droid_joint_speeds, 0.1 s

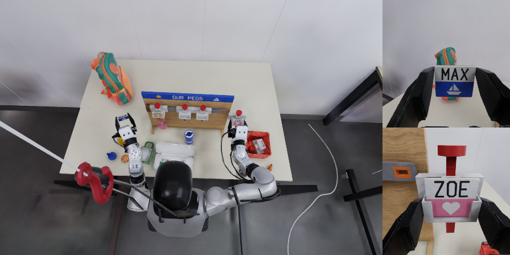R joints -89 -93 116 -19 92 -41 -29, 379 -251 200, 100 1 -6, 1 -100 2, 56. L joints -28 14 17 -42 -7 47 20, 346 271 258, 88 41 23, 42 -91 0, 47. Camera -107 -45 1069, 46 1 -89, 4 -100 1

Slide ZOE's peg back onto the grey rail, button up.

[0.03, 0.09, -0.01, 0.05, 0.00, -0.08, -0.09, 0.81, 0.00, 0.00, 0.00, 0.00, 0.00, 0.00, 0.00, 0.97]
